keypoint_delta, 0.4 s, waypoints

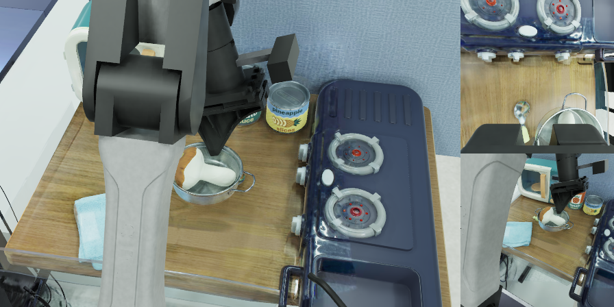R -24 573 555, 28 92 -29, -20 -24 -95, 5. Camera 658, 0 73 69, 100 0 0

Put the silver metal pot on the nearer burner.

R611465448512500533531503543
